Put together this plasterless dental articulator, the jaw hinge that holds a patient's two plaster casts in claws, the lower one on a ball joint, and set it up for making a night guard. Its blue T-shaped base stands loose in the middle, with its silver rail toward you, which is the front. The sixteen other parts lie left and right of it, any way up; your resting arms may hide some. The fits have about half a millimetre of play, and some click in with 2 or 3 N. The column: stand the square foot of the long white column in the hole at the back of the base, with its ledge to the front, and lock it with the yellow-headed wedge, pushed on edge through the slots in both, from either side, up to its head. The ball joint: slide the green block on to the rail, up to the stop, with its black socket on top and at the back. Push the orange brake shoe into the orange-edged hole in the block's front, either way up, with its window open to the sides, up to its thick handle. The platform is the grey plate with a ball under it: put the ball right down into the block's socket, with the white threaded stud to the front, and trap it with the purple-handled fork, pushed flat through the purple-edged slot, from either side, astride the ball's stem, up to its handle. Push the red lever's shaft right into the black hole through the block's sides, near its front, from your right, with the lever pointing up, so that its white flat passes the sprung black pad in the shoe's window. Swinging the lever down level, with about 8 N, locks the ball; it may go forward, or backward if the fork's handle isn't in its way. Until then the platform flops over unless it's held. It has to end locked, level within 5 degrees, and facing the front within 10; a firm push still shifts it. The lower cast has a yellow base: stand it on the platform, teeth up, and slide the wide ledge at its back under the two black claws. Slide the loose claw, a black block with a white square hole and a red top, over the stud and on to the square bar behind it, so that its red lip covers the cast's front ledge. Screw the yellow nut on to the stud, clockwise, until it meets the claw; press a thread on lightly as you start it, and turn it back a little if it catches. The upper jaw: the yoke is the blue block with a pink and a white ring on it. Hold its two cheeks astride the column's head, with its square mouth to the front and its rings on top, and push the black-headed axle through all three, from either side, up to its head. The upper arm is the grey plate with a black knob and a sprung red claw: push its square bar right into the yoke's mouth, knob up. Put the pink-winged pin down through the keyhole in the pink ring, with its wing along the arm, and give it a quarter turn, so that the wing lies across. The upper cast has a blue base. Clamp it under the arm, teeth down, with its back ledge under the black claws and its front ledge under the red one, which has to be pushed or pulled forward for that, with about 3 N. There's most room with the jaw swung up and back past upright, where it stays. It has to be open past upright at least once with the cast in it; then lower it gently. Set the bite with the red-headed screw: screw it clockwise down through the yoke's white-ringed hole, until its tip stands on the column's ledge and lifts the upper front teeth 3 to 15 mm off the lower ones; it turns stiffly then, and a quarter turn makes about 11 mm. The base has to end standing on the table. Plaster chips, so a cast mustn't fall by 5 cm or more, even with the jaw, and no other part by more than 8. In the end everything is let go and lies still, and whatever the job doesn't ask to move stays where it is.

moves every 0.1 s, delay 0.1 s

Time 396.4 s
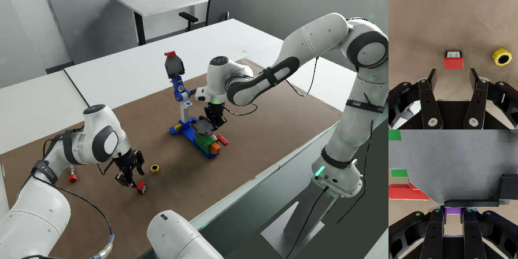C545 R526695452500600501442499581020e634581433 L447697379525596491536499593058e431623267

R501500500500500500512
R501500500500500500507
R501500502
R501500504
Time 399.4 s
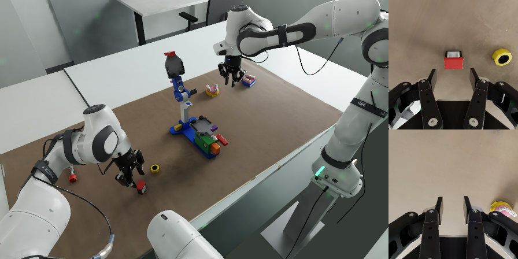C545 R546662494499600504419497558032e648577430 L447697379525596491536499593058e431623267

R500499534497488500540
R500499541497487500540
R500500532497489500540
R499502534498489500531
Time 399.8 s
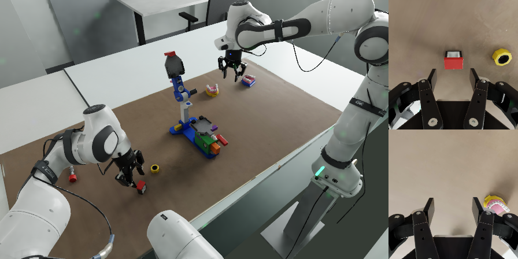C545 R547661505499600502414498550063e645578434 L447697379525596491536499593058e431623267

R498503536498488500518
R499503542498487500506
R499502533499489500500
R499504536499489500500
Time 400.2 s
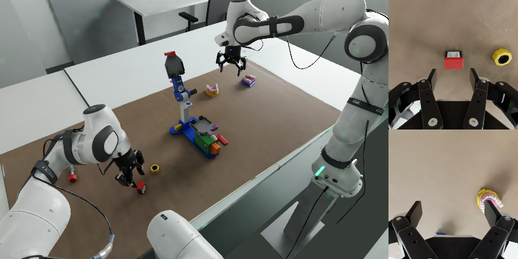C545 R548662515499600501409498542087e642580440 L447697379525596491536499593058e431623267

R498506538499488499500
R499508543499486499500
R499506535499489499500
R498510537500488499500
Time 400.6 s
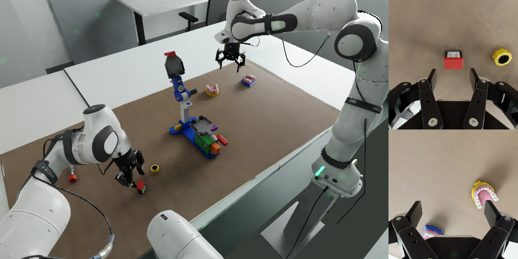C545 R548664526498600501406498534087e639582446 L447697379525596491536499593058e431623267

R496512539500487499500
R495514543500485499500
R496510533500488499500
R494515534500487499500
